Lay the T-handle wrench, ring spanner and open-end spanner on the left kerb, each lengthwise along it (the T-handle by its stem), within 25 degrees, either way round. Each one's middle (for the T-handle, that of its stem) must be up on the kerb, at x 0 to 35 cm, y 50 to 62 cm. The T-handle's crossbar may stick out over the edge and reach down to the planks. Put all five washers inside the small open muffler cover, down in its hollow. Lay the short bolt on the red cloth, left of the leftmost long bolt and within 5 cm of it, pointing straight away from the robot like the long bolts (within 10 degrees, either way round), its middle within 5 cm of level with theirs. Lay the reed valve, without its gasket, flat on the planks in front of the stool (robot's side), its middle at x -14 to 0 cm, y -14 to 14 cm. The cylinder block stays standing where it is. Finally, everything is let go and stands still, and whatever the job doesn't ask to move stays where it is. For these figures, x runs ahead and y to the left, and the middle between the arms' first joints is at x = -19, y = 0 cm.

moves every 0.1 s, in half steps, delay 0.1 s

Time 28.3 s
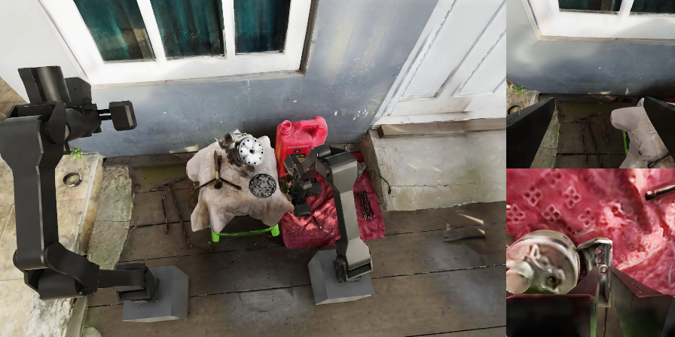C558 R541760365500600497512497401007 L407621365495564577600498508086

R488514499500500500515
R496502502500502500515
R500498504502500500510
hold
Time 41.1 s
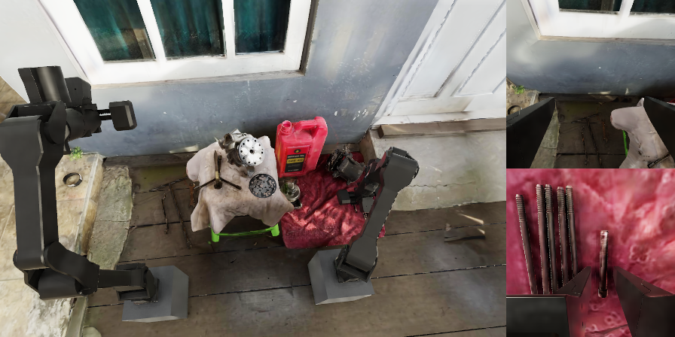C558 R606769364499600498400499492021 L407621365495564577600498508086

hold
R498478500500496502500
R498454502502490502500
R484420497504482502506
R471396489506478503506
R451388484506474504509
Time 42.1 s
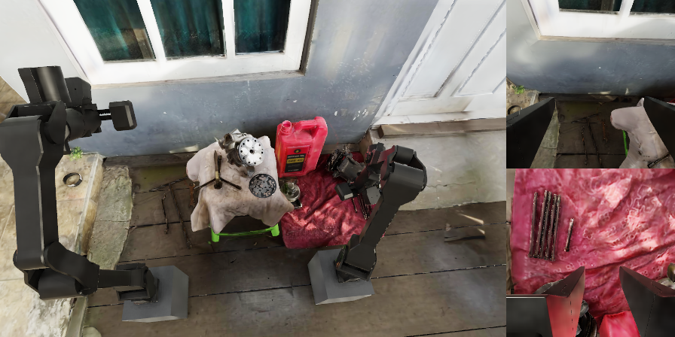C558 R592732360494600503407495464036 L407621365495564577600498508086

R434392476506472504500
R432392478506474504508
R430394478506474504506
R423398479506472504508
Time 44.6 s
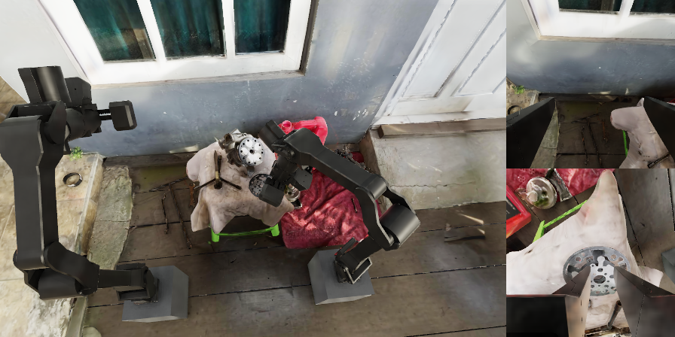C558 R512687348478597508461499408027 L407621365495564577600498508086

R496532502500500500495
R498516500500500500505
R500508500
R500508500
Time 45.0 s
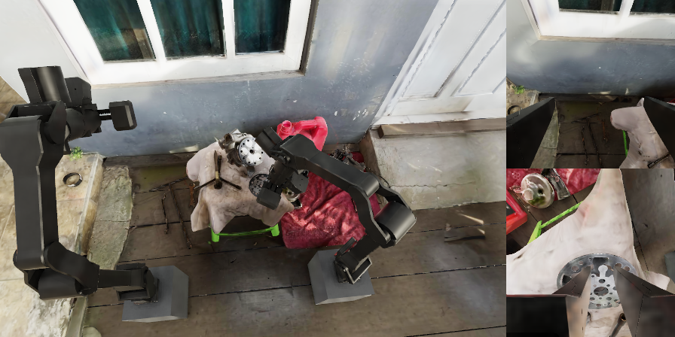C558 R512692348478597508461499408022 L407621365495564577600498508086

R500506500500500500484
R500504498500500500484
hold
hold
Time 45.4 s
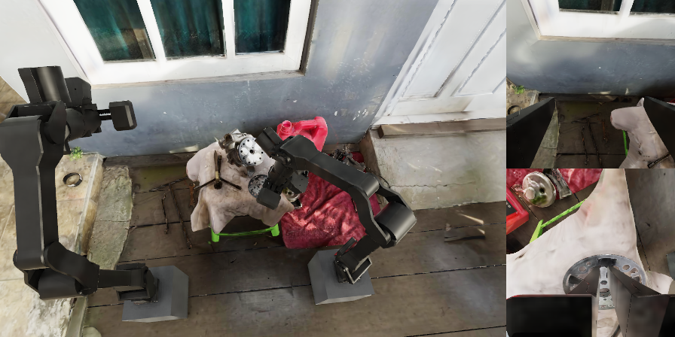C558 R512692348478597509460500408006 L407621365495564577600498508086

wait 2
R503490494498500500506
R505478490
R503468488
R503462490
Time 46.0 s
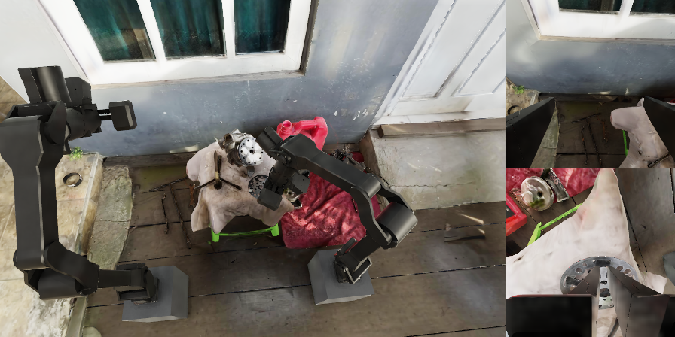C558 R513689346478597507461498408006 L407621365495564577600498508086

R501476494
R500488500
R500496502
R500496504
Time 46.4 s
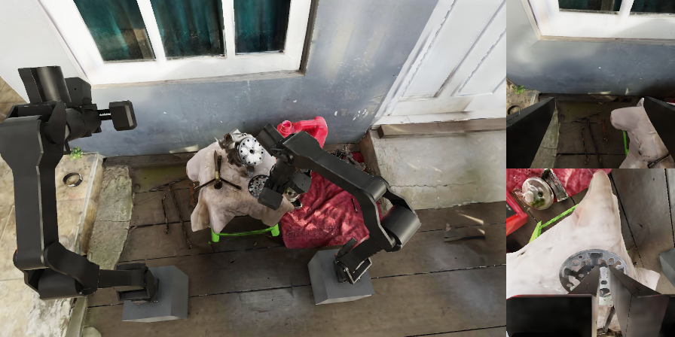C558 R513686345478597508461498408006 L407621365495564577600498508086

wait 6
R496500478500494500500
R494500455500486500500
R489498415500474500500
R489496389500466500500
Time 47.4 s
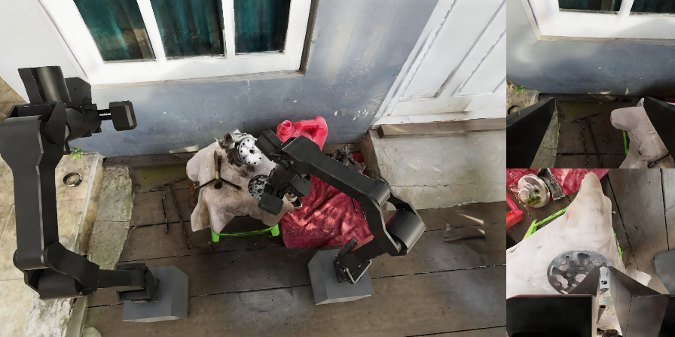C558 R512685337477597506469499405006 L407621365495564577600498508086

R487508374500456500500
R487522374500454500500
R489556393500464500500
R489586413500476500500
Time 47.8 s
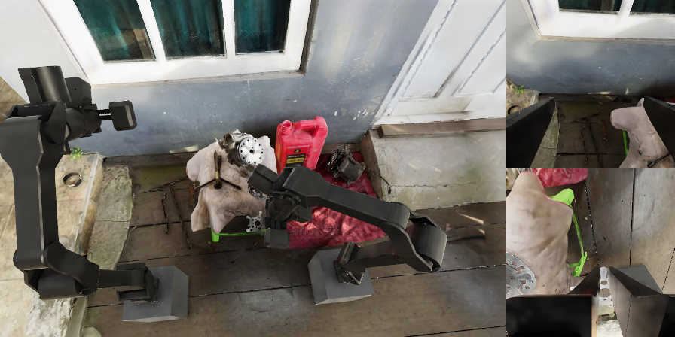C558 R509690313476597499498499400006 L407621365495564577600498508086

R492612451500490500500
R496624476
R499630494
R498630498
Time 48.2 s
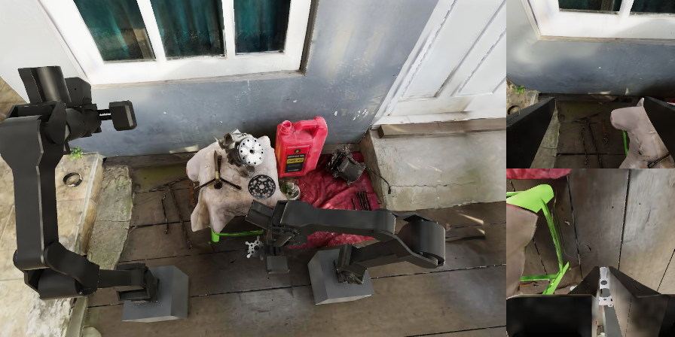C558 R508714306476597498503499400006 L407621365495564577600498508086

R498630500
R498632500
R498632498
R496630500
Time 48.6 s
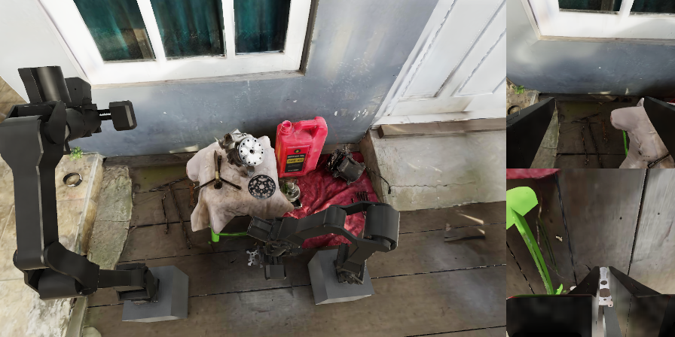C558 R508740306476597498503499400006 L407621365495564577600498508086

R498626500
R498624500
R498598500
R498572500
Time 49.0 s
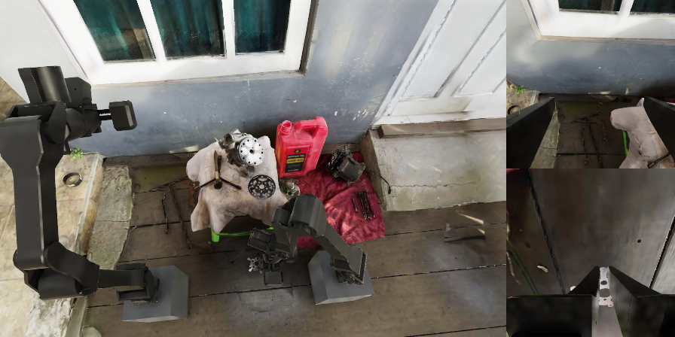C558 R508764306476597499503499400006 L407621365495564577600498508086

R500540500
R502522498
R498508500500500500516
R500502500500500500516
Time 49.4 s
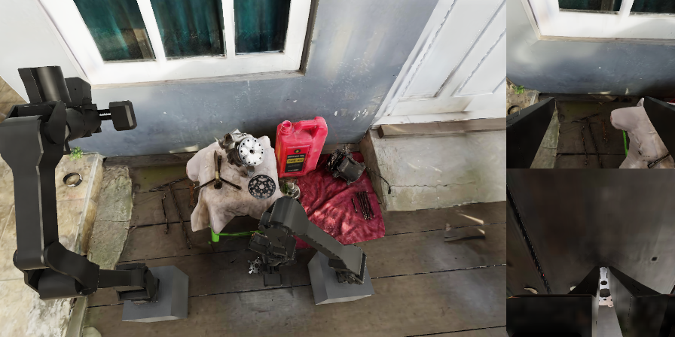C558 R508769306476597498503499400012 L407621365495564577600498508086

R500500500500500500510
hold
hold
hold
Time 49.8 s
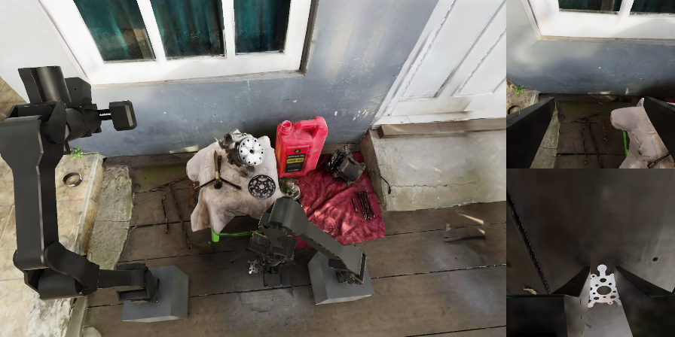C558 R508769306476597498503499400023 L407621365495564577600498508086

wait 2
R500478500
R500456500
R502422500500500500540
R502396500500500500540
R500404500500500500540
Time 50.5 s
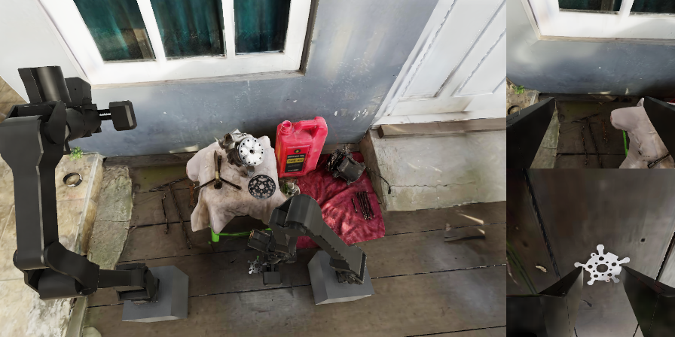C558 R507755306475597499503499400058 L407621365495564577600498508086

R502426500500500498528
R498462500500500500514
R498488500
hold
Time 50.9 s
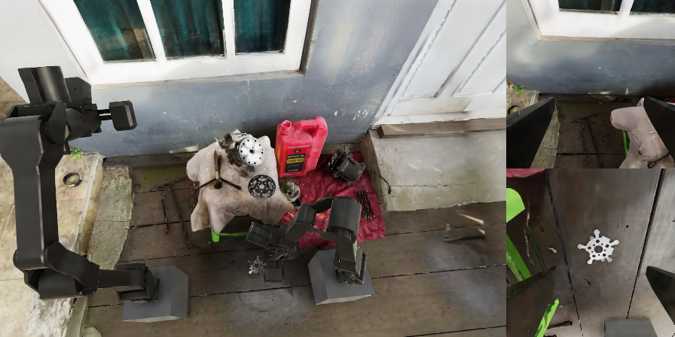C558 R508746306477597498502499400085 L407621365495564577600498508086

hold
hold
L500524502492498497500
L499548506486496497500
L501590510474492494500
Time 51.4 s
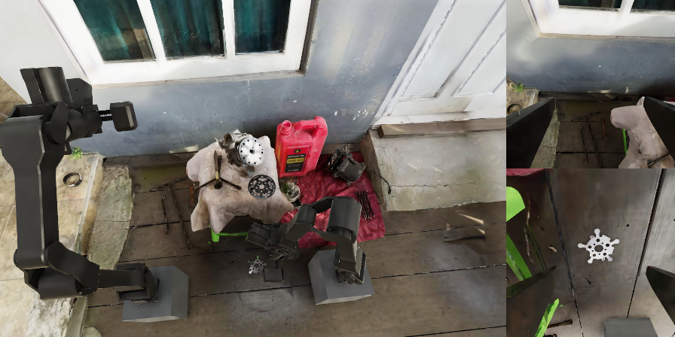C558 R508746306477597499502499400085 L407625366496568574600497509086

L503616512467488491500
L503632514463486491500
L501634514461486491500
L501634516461488491500
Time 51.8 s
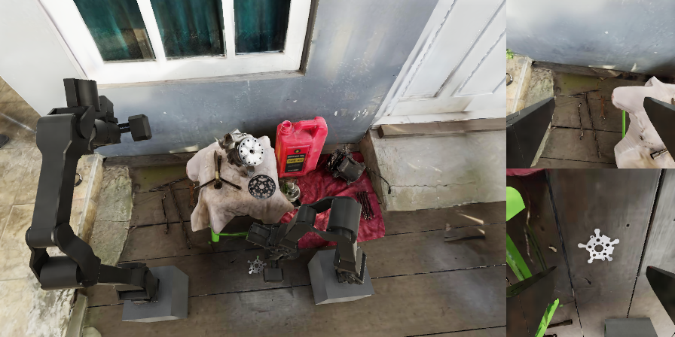C558 R508746306477597499502499400085 L408650368494584554598495519086

L503632516461488491500
L503634514461488491500
L503634512461486491500
L501632512461486491500
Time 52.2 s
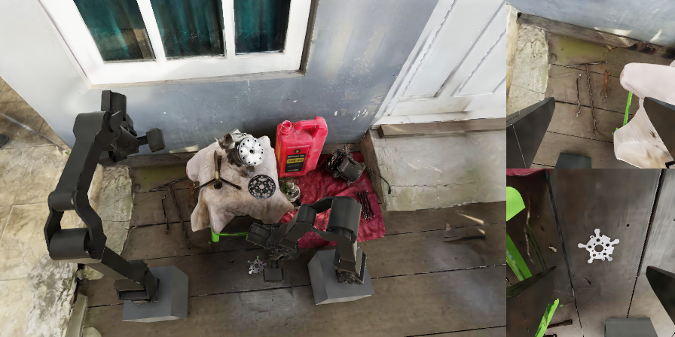C558 R508746306477597499502499400085 L408676370496596528596496529086

L501634512461486491500
L503632510461486491500
L503632508461486491500
L503632508476492494500
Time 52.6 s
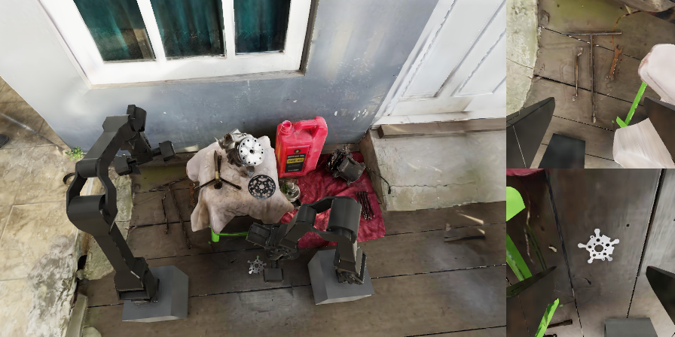C558 R508746306477597499502499400085 L409703371500600500592500539086

L501632508492498497500
L499630506
L500630504
L500606502
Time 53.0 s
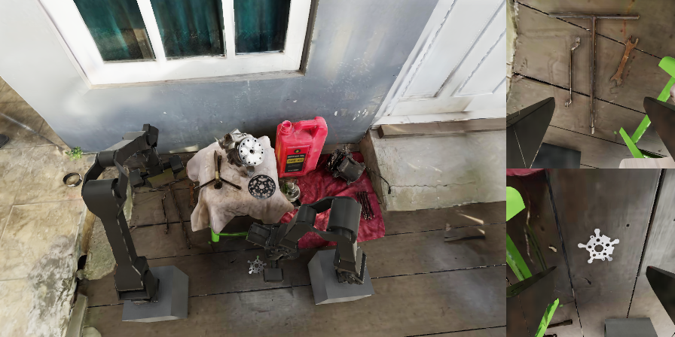C558 R508746306477597499502499400085 L409729372502600496591500541086

L502580502
L502538502
L500512500
hold
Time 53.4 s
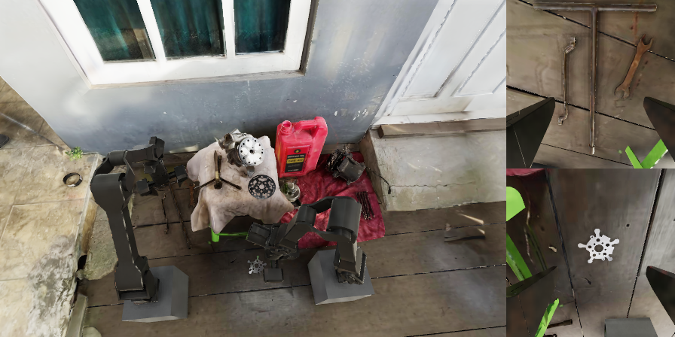C558 R508746306477597499502499400085 L409740371502600496591500541086

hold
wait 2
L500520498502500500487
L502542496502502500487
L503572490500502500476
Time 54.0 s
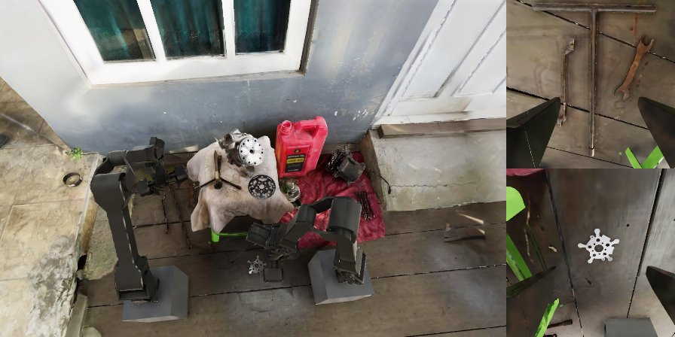C558 R508746306477597499502499400085 L409743371502600497591500540069

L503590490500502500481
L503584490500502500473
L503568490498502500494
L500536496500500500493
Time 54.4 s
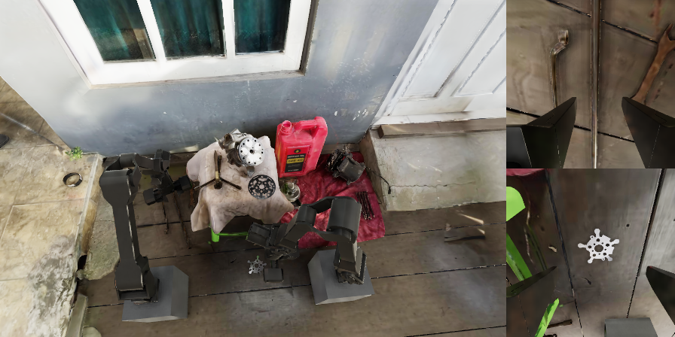C558 R508746306477597499502499400085 L410759369502600497592500539029

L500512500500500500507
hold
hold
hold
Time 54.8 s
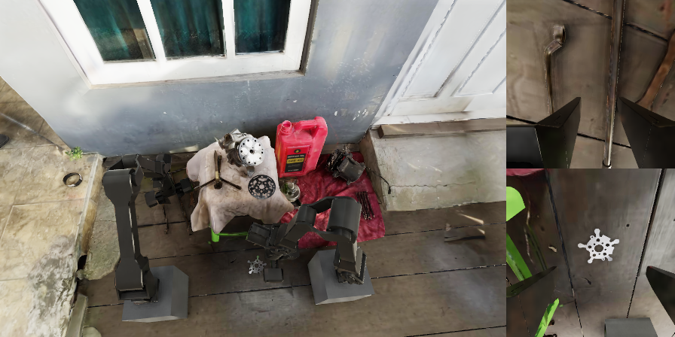C558 R508746306477597499502499400085 L410761369502600497592500539035

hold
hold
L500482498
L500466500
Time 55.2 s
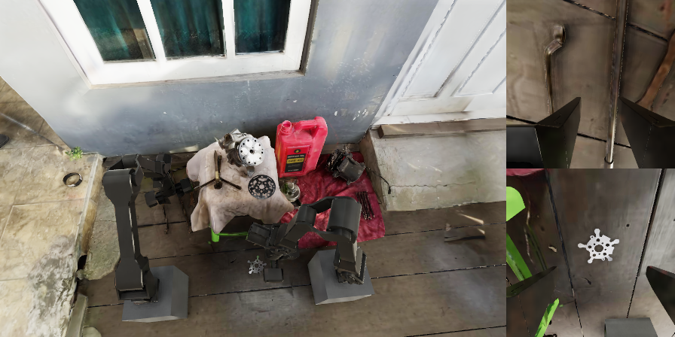C558 R508746306477597499502499400085 L410760369502600497592500539035

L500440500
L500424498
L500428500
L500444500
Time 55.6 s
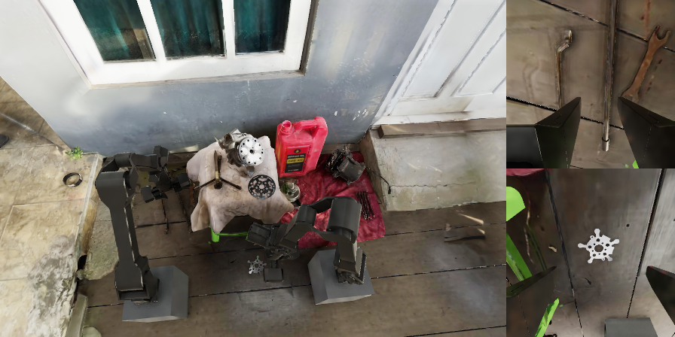C558 R508746306477597499502499400085 L410747369502600496592500539035

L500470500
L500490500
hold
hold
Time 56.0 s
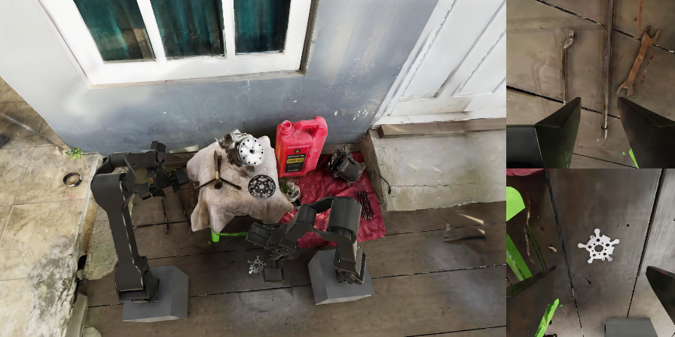C558 R508746306477597499502499400085 L410743369502600497592500539035

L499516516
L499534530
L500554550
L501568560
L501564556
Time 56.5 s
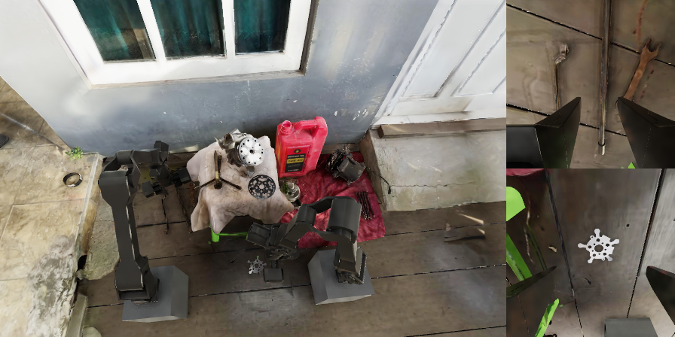C558 R508746306477597499502499400085 L410753378502600497592500539035

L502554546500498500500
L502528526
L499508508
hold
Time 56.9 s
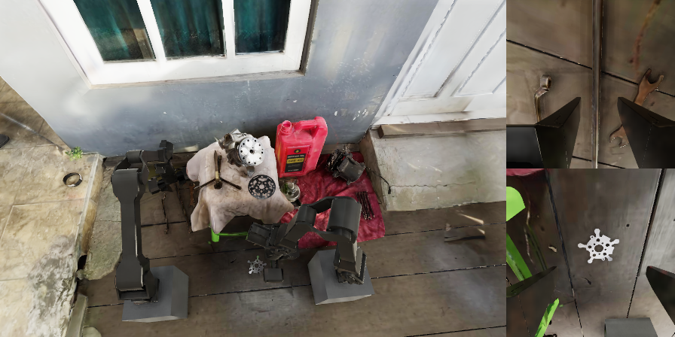C558 R508746306477597499502499400085 L410760383502600496592500539035

hold
L500514500
L500528502500498500500
L500538502
L500540502
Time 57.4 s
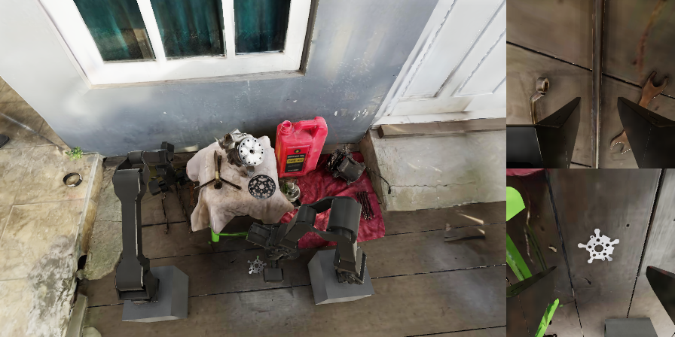C558 R508746306477597499502499400085 L410765383502600496592500540035

L500530500
L500516500
L500506502502500500465
L500502502502500500465
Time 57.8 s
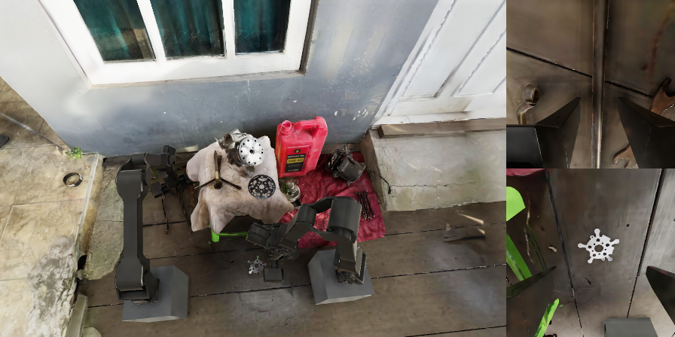C558 R508746306477597499502499400085 L410769383502600497592500540021

L500500498500500500480
L500500500500500500493
L500500500500500500493
L500498500500500500493
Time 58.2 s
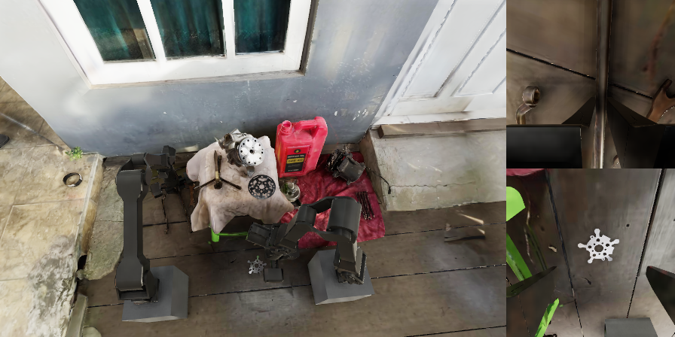C558 R508746306477597499502499400085 L410769383502600497592500540008

hold
L498478500500502500493
L496454500500506500493
L460438495500514500493
L427436488500518500493
L391462479500518500493
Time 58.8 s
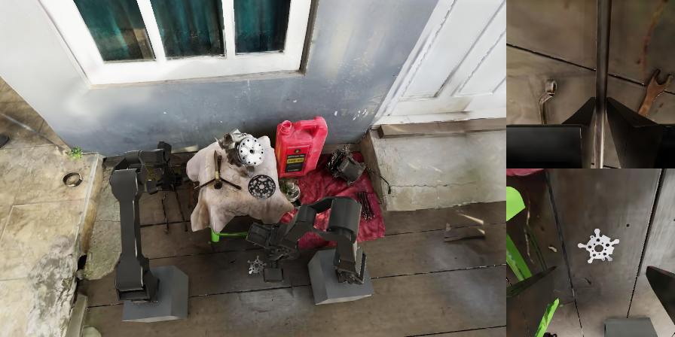C558 R508746306477597499502499400085 L405760382502600497594499534008

L380486476500518500493
L374498473500520500493
L374498475500520500493
L373496477502518500493
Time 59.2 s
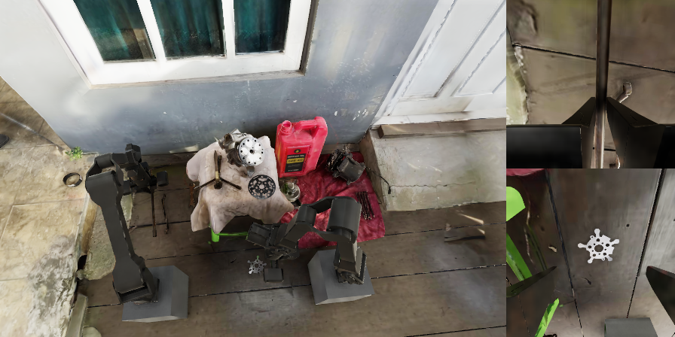C558 R508746306477597499502499400085 L378757377503600497598498521008

L373496477500518500493
L387504478500516500493
L401510483500516500493
L433524488500510500493
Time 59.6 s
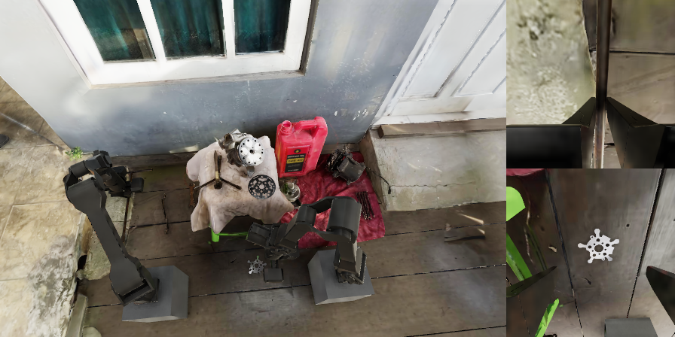C558 R508746306477597499502499400085 L355758373504600497599497510008

L452532494
L480530498
L490520501
L496506502500500500521
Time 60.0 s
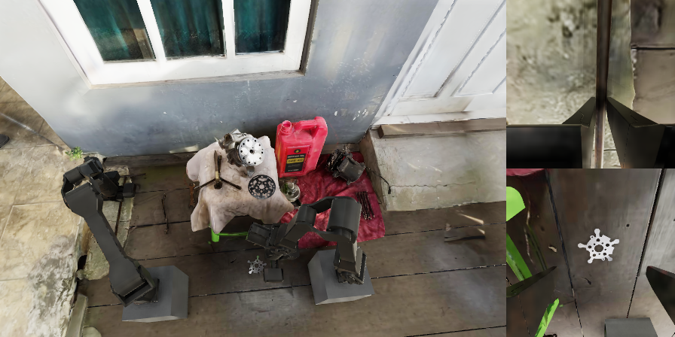C558 R508746306477597499502499400085 L349763373504600497600497508008

L500502500500500500521
L500498500500500500518
hold
hold
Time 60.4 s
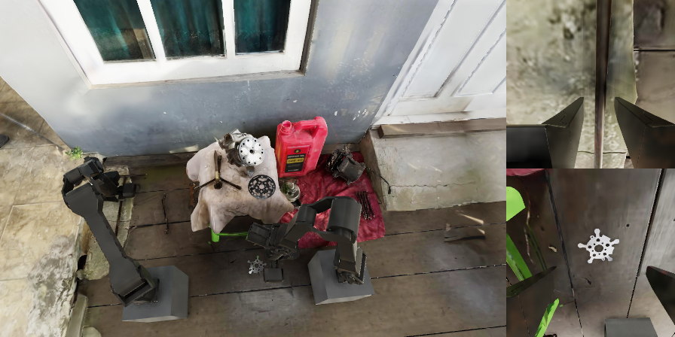C558 R508746306477597499502499400085 L349763373504600497600497508027

hold
hold
L506480501500496500500
L512460501500492500500
L546458484500486500500
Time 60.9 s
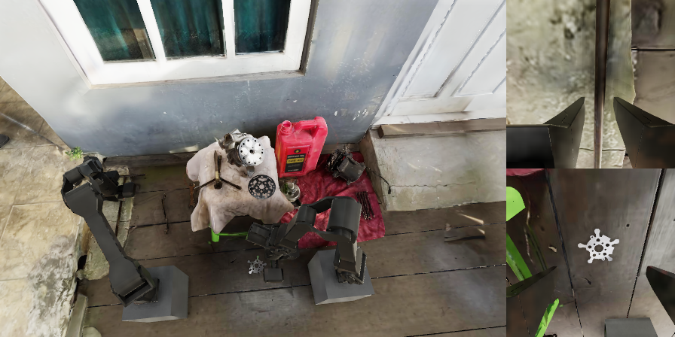C558 R508746306477597499502499400085 L350760373503600497599497510027

L575468466500480500500
L598492452500478500500
L605512447500478500500
L609518449500478500500
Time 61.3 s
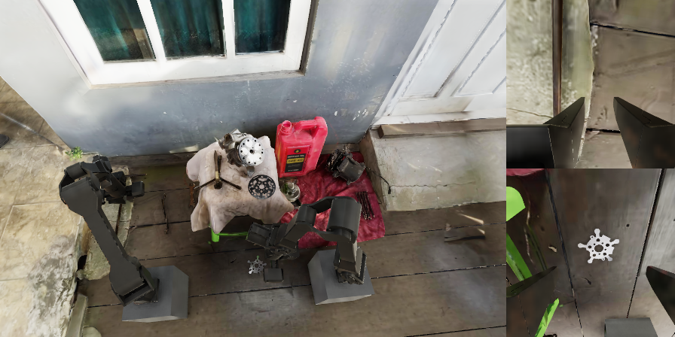C558 R508746306477597499502499400085 L368756364503600497597498524027

L612516455500478500500
L613510472500486500500
L614508484
L591504496
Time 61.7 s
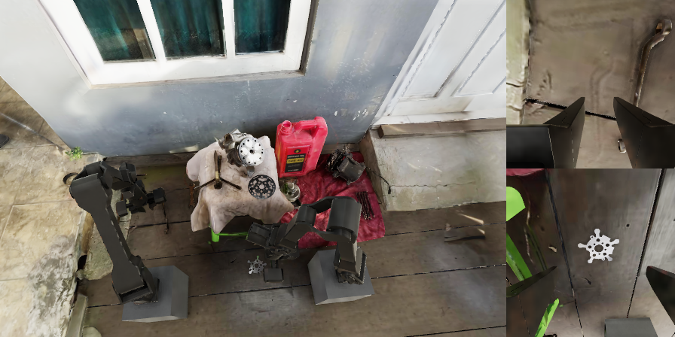C558 R508746306477597499502499400085 L390758358503600497594499533027

L570502500
L534500501
L512500499
hold
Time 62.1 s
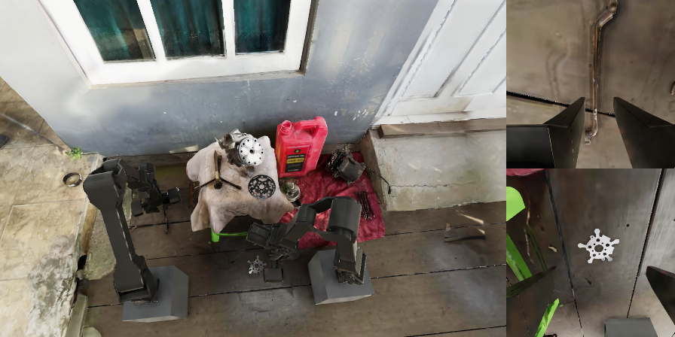C558 R508746306477597499502499400085 L399759358502600497594499534027

hold
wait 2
L502516498
L504534496500496500500
L506546497
